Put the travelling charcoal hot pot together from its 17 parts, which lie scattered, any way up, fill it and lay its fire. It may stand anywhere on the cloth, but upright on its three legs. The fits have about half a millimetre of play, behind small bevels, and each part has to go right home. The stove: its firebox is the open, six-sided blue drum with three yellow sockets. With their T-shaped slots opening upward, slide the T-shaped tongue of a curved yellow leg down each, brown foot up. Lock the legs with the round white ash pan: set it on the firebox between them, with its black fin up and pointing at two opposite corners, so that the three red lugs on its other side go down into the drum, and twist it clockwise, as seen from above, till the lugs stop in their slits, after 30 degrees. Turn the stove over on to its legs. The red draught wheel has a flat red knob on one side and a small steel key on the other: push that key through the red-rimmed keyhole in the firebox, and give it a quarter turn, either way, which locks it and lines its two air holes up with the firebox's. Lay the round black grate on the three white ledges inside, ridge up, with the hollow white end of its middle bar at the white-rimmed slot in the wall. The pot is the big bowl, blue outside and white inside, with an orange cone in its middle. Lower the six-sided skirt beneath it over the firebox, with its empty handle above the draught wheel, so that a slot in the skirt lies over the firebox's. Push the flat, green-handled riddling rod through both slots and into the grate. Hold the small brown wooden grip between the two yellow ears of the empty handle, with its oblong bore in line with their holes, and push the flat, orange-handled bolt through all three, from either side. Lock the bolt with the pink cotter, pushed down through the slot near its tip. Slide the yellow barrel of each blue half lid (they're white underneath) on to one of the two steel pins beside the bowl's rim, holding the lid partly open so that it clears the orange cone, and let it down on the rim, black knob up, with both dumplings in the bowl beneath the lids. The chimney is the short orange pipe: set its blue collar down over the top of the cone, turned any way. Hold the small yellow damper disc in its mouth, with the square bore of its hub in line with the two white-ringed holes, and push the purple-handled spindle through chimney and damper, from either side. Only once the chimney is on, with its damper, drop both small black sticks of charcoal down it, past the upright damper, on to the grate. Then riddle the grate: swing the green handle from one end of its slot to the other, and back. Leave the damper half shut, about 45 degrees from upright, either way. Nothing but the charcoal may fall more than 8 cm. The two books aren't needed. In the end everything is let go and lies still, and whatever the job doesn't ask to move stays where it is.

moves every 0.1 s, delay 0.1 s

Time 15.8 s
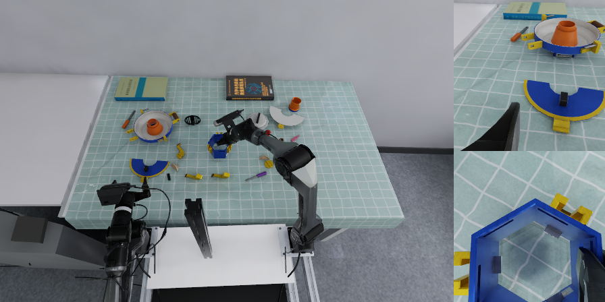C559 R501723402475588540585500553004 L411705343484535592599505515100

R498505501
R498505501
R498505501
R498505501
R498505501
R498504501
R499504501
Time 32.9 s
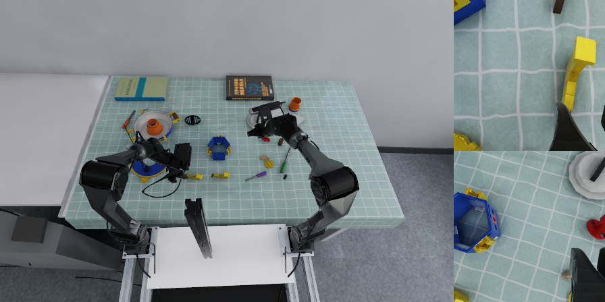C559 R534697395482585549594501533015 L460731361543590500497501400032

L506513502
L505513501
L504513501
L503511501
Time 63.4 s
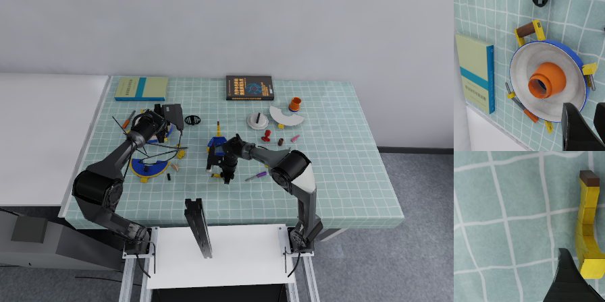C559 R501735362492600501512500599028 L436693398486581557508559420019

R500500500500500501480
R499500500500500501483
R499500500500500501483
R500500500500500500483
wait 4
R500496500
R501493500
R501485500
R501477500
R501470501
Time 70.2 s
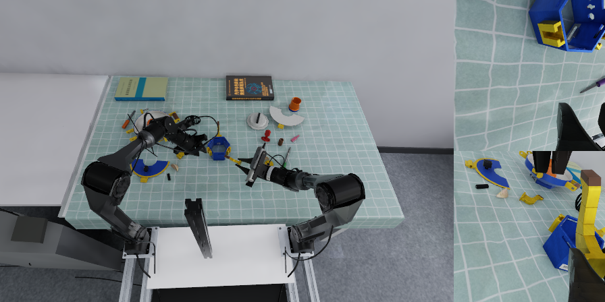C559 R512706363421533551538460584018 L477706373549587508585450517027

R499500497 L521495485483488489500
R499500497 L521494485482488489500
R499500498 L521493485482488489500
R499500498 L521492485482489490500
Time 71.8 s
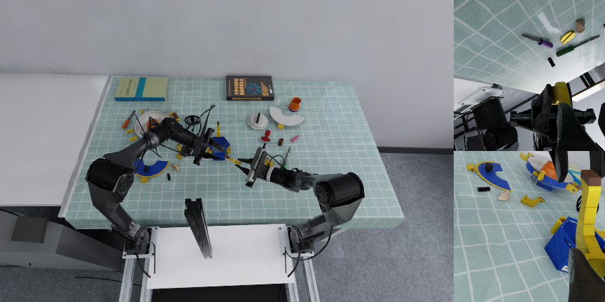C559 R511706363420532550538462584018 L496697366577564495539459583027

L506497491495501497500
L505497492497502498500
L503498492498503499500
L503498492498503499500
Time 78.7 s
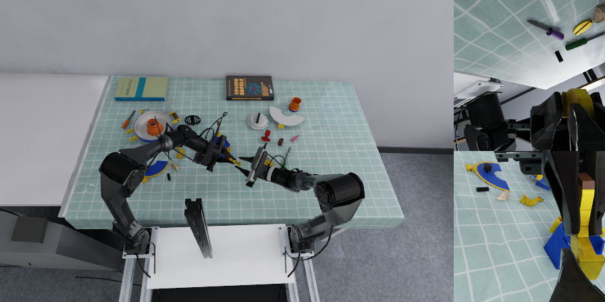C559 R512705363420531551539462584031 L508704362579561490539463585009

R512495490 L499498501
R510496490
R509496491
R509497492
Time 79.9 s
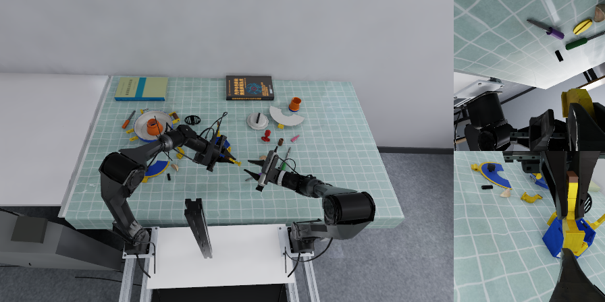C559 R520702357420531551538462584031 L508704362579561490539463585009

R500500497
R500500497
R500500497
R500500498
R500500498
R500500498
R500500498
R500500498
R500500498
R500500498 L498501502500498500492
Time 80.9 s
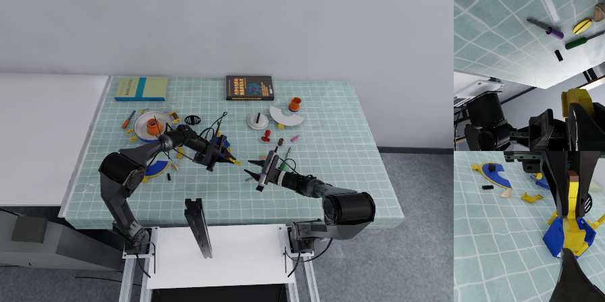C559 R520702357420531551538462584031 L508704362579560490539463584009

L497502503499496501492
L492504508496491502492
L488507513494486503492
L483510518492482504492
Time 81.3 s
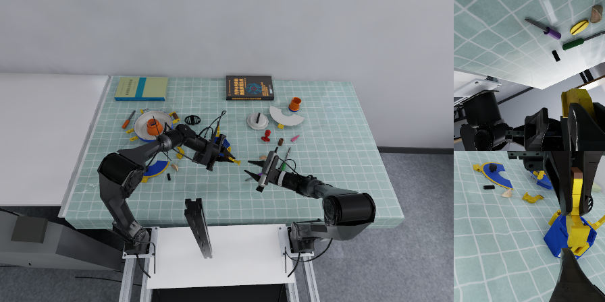C559 R520702357419531550538462584031 L507703363579560492535465587009

L480511520491479505492
L478511520491478505492
L477511520491478505492
L476511519491477504492
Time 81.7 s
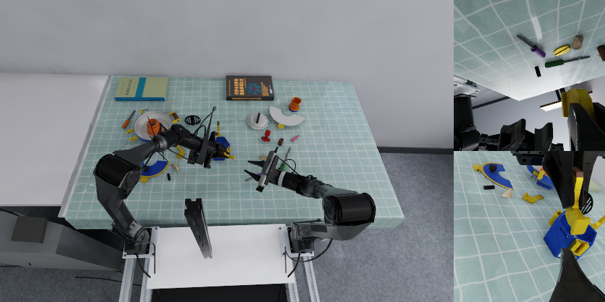C559 R520702357419531550538462584031 L501705369577563503517475595009

L476511519491477503492
L475511519491477503492
L475511519492477503492
L474510518492477502492
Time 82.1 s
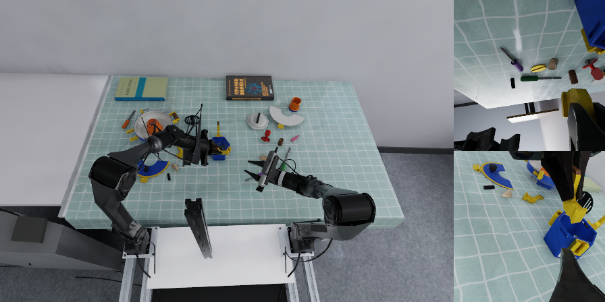C559 R520702357419531550538462584031 L494707375573566515494485599009

L473510517492477501492
L472509516493477501492
L472509516493476501492
L473510514493478501492
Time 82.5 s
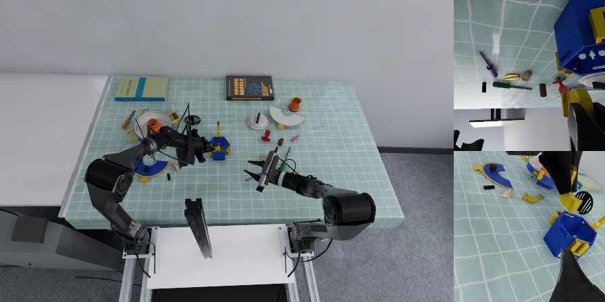C559 R520702357419531550538462584031 L486708380568569526470493595009

L476510512494481500492
L482509509496486500492
L486511507498490501492
L489512505498492501492
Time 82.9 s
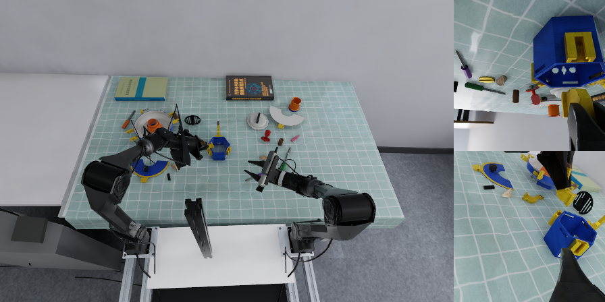C559 R520702357419531550538462584031 L480710384562570534453499588009

L491512504499493500492
L494512503499495500492
L496513502499496500492
L497515502
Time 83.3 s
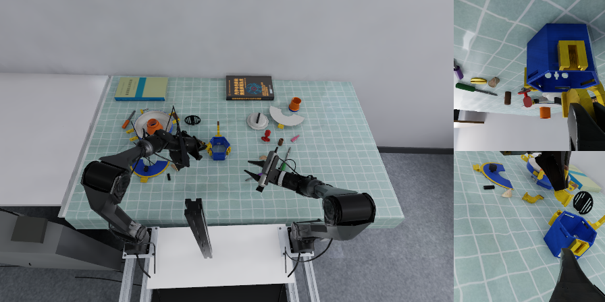C559 R520702357419531550538462584031 L478712384561570537449500586009

L497516501
L496516501
L496515500
L496513500
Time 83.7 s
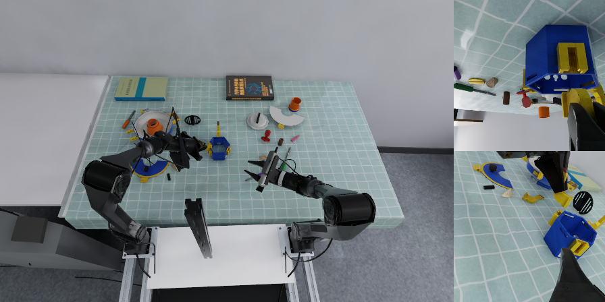C559 R520702357419531550538462584031 L478713384562569537448500586009

L497512501498498502492
L497511501498498502492
L496511501
L496511501
L496511501
L497511501
L496511501
L496511501
L497510501
L497510500
L497510501
L496511501
L496511501
L496510501
L496511501
L496511501
L497511501
L497511501
L496510501
L496510501
L497510501
L497510501
L496510501
L496510501
L496510501
L497510501
L497510501
L497510501
L496511501
L496511501
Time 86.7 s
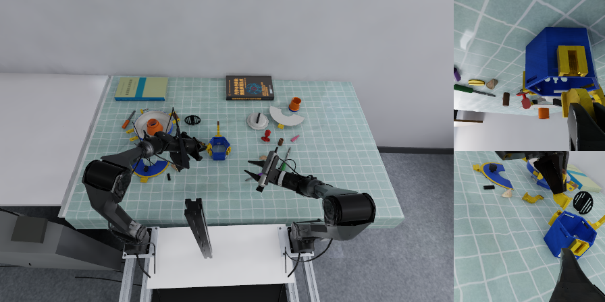C559 R520702357419531550538462584031 L478714385561570537448500585009

L497510500
L499510499
L499510499
L498510500
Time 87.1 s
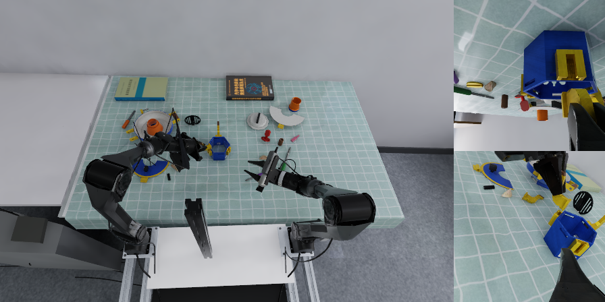C559 R520702357419531550538462584031 L478715385561570538447500585009

L498509500
L498508499
L498508499
L498508499
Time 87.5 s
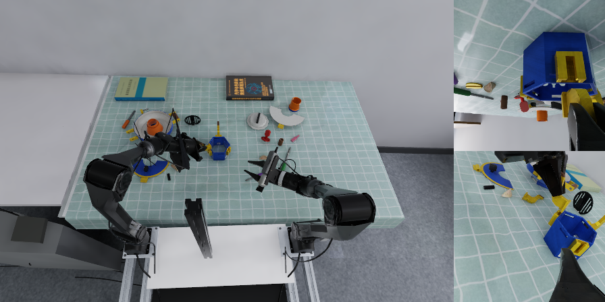C559 R520702357419531550538462584031 L478715385560570538447500585009

L498507500
L498507500
L498507499
L498507499
L498507500
L498507500
L498507499
L498507499
L498507500
L498507499
L498507499
L498507500
L498507500
L498507499
L498507499
L498507500
L498507499
L498507499
L498507500
L498507499
L498507499
L498507500
L498507499
L498507499
L498507500
L498507499
L498507500
L498508500
L497509500
L496510500
L496510500
L496510499
L496510499
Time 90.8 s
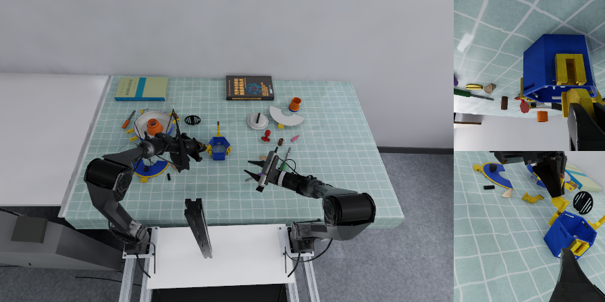C559 R520702357419531550538462584031 L478716385561570538448500585009

L497510499
L497509500
L498508500
L498508499
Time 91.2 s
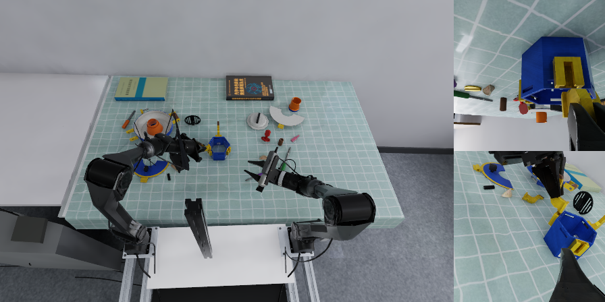C559 R520702357419531550538462584031 L477717385560570538447499585009

L498507499
L498507499
L497507499
L497507499
L498507499
L498507499
L498507499
L498507500
L498507499
L498507500
L498507500
L497507500
L497507500
L498507499
L498507499
L498507499
L498507499
L498507499
L498507499
L498506499
L499504500
L499502500
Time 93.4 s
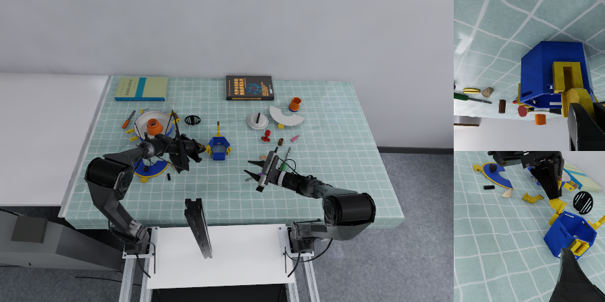C559 R520702357419531550538462584031 L477718385560571538446500584009

L499502500
L500502500
L500502500
L500502500
L499502500
L499502500
L500502499
hold
L501501499
L501500499
L501499499
L502499498
L502499498
L502498499
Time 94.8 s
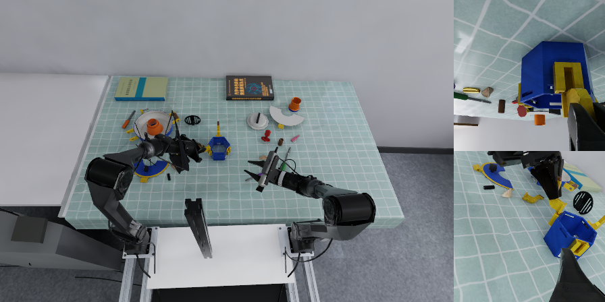C559 R520702357419531550538462584031 L477718385560571538446501584009

L502498499
L502498499
L502498499
L502498499
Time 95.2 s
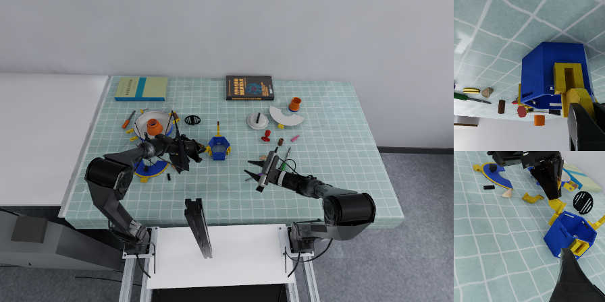C559 R520702357419531550538462584031 L477718385559571538446501584009

L502498499
L502498499
L501497500
L500498500
L500497500
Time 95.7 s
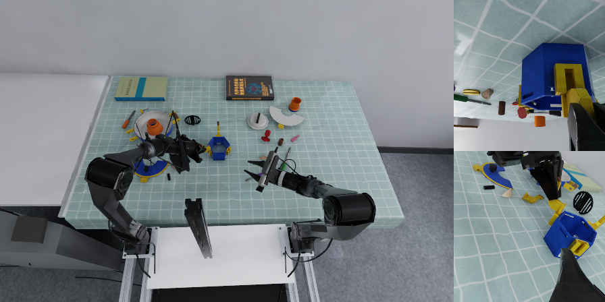C559 R520702357419531550538462584031 L477718385559571538446500584009

L500497501
L500497501
L500497500
L500497501
L500497501
L501497501
L501498500
L501498500
L501499500
L500501500
L500502500500501500492
L501503500
L500503500
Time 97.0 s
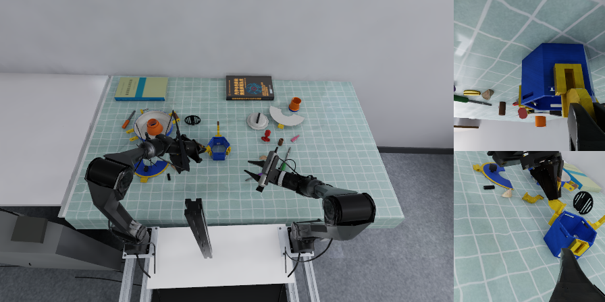C559 R520702357419531550538462584031 L477718385559571538446499584009

L500503500
L500502500
L500502500
hold
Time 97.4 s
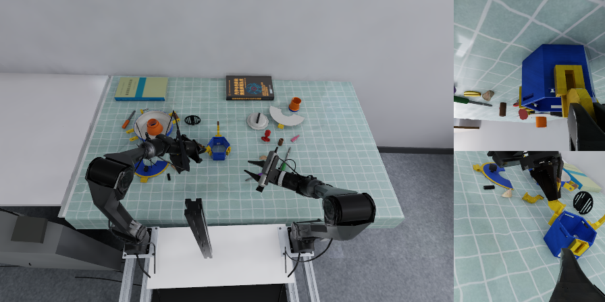C559 R520702357419531550538462584031 L477719385559572538447499585009

hold
hold
hold
hold
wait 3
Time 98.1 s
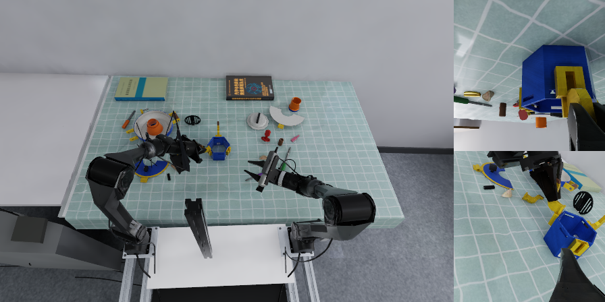C559 R520702357419531550538462584031 L477719385559572537447500585009

L501501499
L501502499
L501504500
L499506501
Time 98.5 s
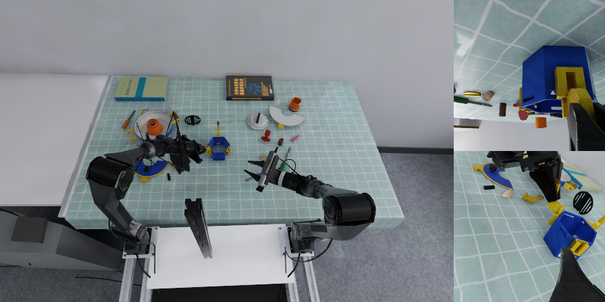C559 R520702357419531550538462584031 L477720385559571537447500585009

L499508501
L499509500
L499507500
L499507501
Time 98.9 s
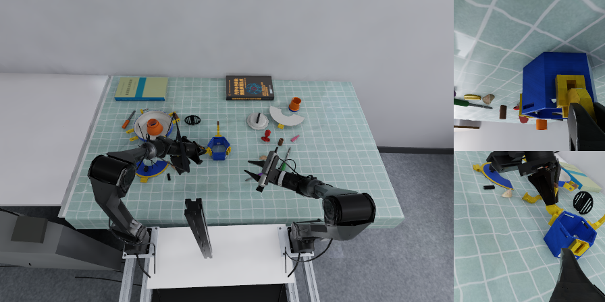C559 R520702357419531550538462584031 L477722385560571537447501585009

L499507501
L499507501
L498506501
L498504501
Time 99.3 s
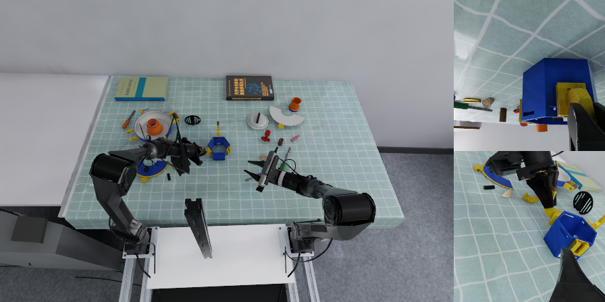C559 R520702357419531550538462584031 L477724385560571537447501585009

L499502501
L499502501
L499502501
L498502501
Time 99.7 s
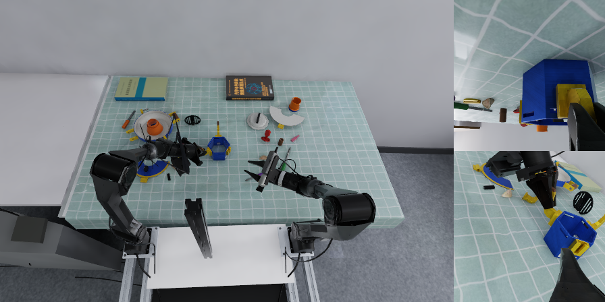C559 R520702357419531550538462584031 L477724385560571537447500585009

L498502501
L498502501
L499502500
L499502500
L499502501
L498502501
L498502501
L498502501
L499502500
L499502500
L499502501
L498502501
L498502501500500501514
L499502501501500501512
L499502500500500501508
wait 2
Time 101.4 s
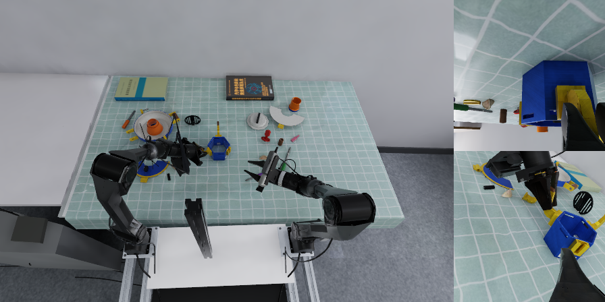C559 R520702357419531550538462584031 L477725385560571537447500585019

hold
hold
hold
L498499499
L497497499
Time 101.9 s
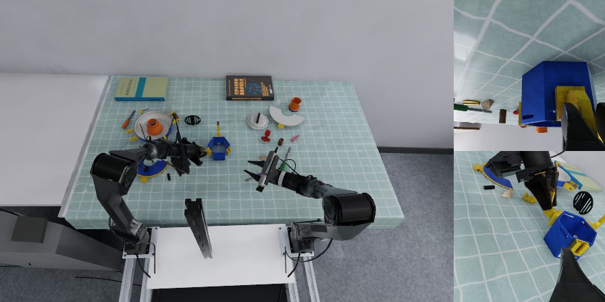C559 R520702357419531550538462584031 L477725385559571537447500585019

L495492497
L493486495
L490480493
L489476490
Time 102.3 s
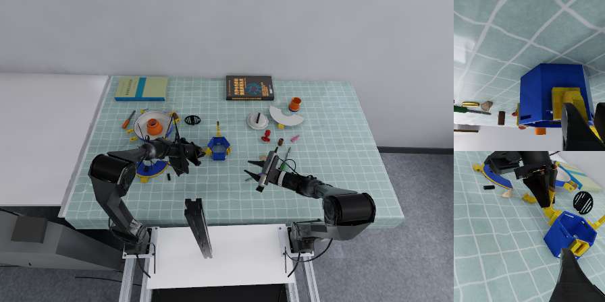C559 R520702357419531550538462584031 L475724384558572537446500584019

L489475488
L490475488
L491477488
L491479489
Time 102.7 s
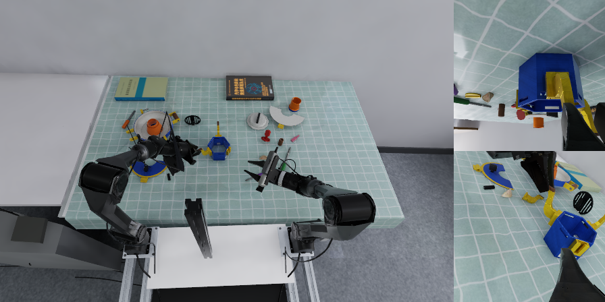C559 R520702357419531550538462584031 L470717382558572538446499584019

L494484491
L496488492
L499491494
L501493495
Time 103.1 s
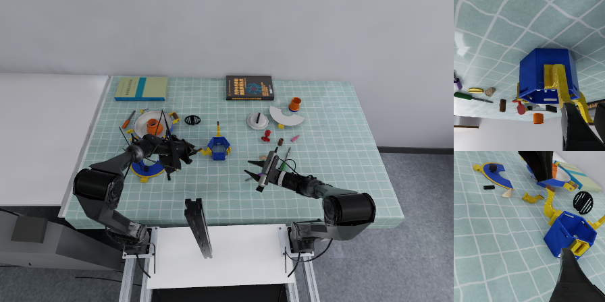C559 R520702357419531550538462584031 L468713380558572538446500584019

L502495496
L502495497
L502495497
L502495497
L502495497
L502495497
L502495497
L502495497
L502496497
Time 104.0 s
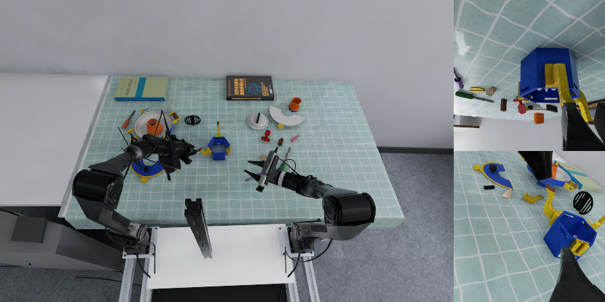C559 R520702357419531550538462584031 L468712380559572537447500585019

L501497498
hold
hold
hold
L501499499502502501525
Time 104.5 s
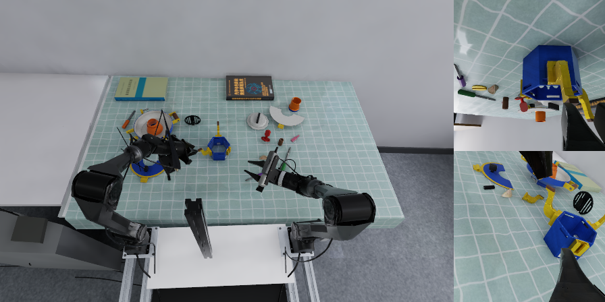C559 R520702357419531550538462584031 L468711379559572537447500585019

L501499499503504502525
L501499499505509504512
L501498499507513507500
L502497499510517509500
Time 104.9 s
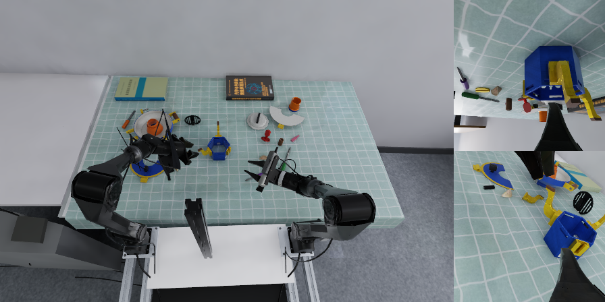C559 R520702357419531550538462584031 L468711378560572536451497587043

L502496501512518510500
L501496502512519510500
L501496502512520510500
L501497501512521510500
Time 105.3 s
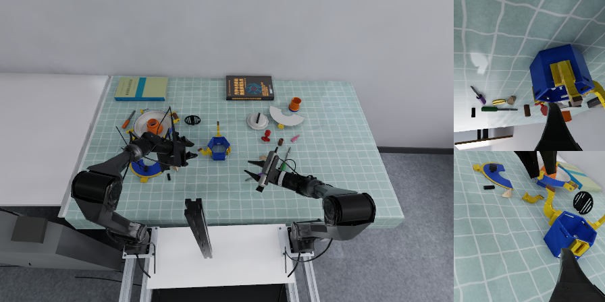C559 R520702357419531550538462584031 L468711378559574533470482594043

L501499501511521510500
L500500501511521511500
L499501501511521511500
L499501501511521511500
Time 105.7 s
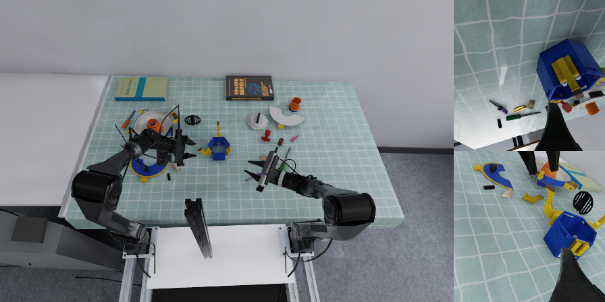C559 R520702357419531550538462584031 L468709378558576529494469595043

L499501501510521511500
L498501502510521511500
L498502502510521511500
L498502502510521511500
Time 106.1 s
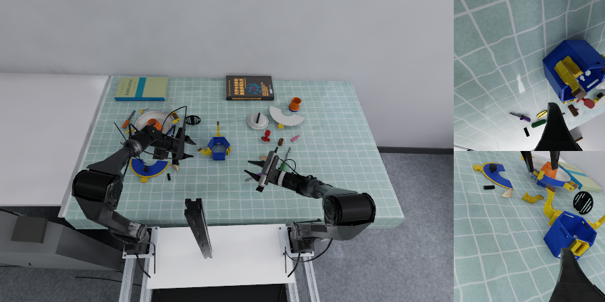C559 R520702357419531550538462584031 L466709377555580525519459589043

L497502502510521511500
L497502502510522511500
L497502502509522511500
L496501502509522511500
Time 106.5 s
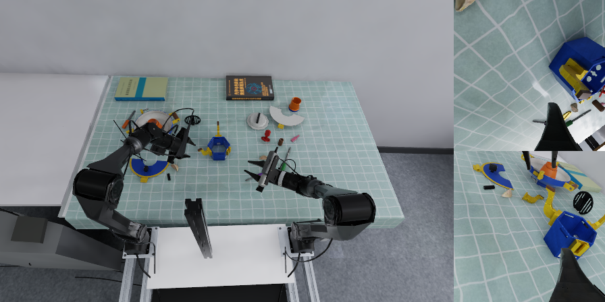C559 R520702357419531550538462584031 L465709377551583522543454577043

L495501502509522511500
L495501503509522511500
L494501503509522512500
L494501504509522512500
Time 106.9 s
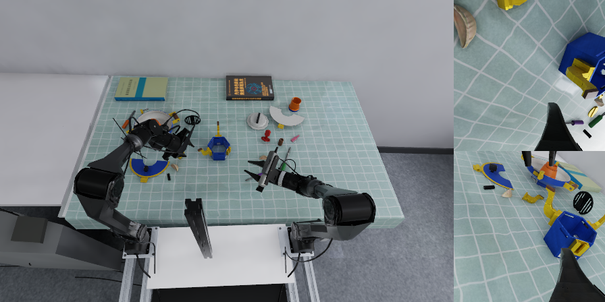C559 R520702357419531550538462584031 L462708377546587518565453560043

L494501504508522512500
L493501504508522511500
L492501504508522511500
L491501505508523512500
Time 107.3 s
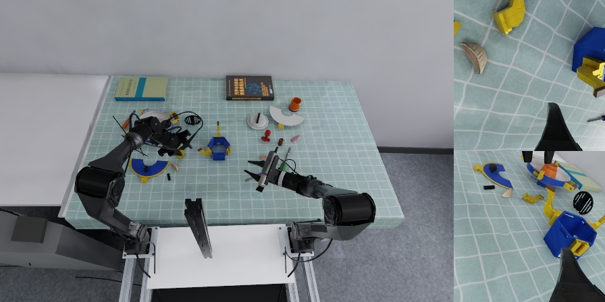C559 R520702357419531550538462584031 L459708377539591516582458539043

L491500506507522512500
L490502506507522512500
L491504506506522512500
L491509507506523512500
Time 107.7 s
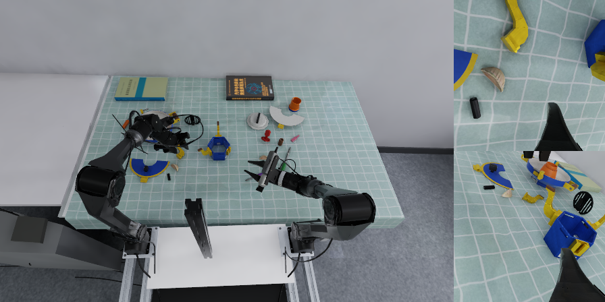C559 R520702357419531550538462584031 L455708378531594514593467515043

L491512508506523512500
L491516508505523511500
L492518508505523511500
L492519509505523511500
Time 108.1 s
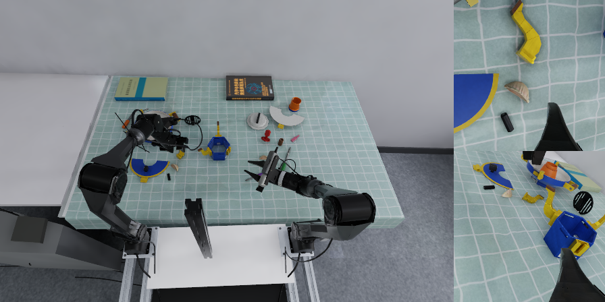C559 R520702357419531550538462584031 L451711379523597512597478491043

L492519510506523511500
L492519509505524510500
L492520508504524510500
L493519507504523510500
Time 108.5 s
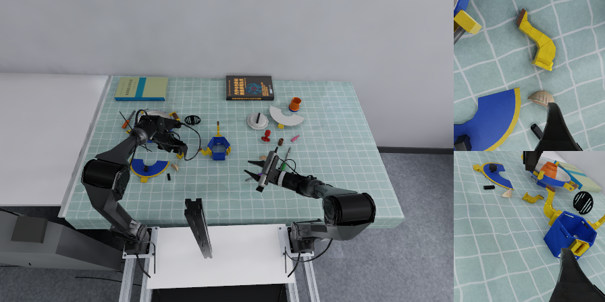C559 R520702357419531550538462584031 L448716380515598511593490466043

L494517507503520509500
L496515507503517507500
L497513506502514506500
L498512506502513505500
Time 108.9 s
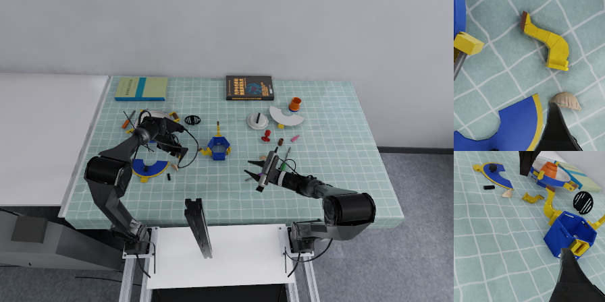C559 R520702357419531550538462584031 L445721381509599511585498447043

L498512506502513505500
L499510505502511504500
L500509505502509503500
L501509505501508503500
